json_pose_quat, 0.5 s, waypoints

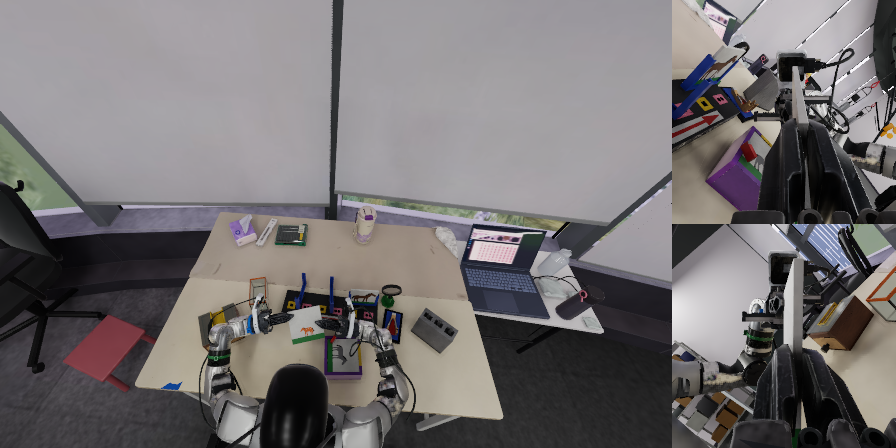R 281 -3 180, 2 98 17, 64 12 -76, 5. L 285 85 198, 29 -95 8, -64 -13 76, 5. Camera -56 -62 1019, 67 3 -74, 8 -100 3
{"right": {"position": [0.281, -0.003, 0.180], "rotation": [0.717, -0.607, -0.212, -0.268], "gripper": 0.005}, "left": {"position": [0.285, 0.085, 0.198], "rotation": [0.645, 0.663, -0.140, 0.353], "gripper": 0.005}}

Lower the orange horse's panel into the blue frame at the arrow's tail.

{"right": {"position": [0.280, -0.002, 0.180], "rotation": [0.718, -0.607, -0.215, -0.266], "gripper": 0.019}, "left": {"position": [0.284, 0.083, 0.198], "rotation": [0.646, 0.664, -0.141, 0.350], "gripper": 0.000}}
